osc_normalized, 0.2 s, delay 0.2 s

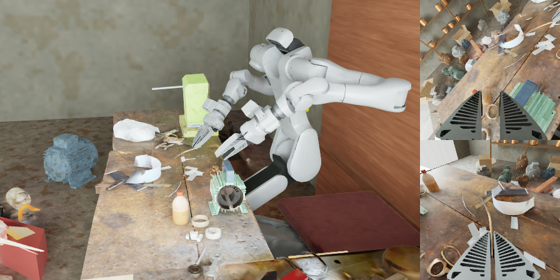R 320 -155 111, 69 27 -67, 36 -93 -1, 4. L 362 271 235, 65 -37 -67, -75 -45 -48, 38. Camera 923 1685 844, -32 -88 -34, -94 34 0

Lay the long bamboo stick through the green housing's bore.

[-0.076, 0.253, -0.036, -0.001, 0.005, 0.311, 0.96, 0.000, 0.000, 0.000, 0.000, 0.000, 0.000, 0.37]
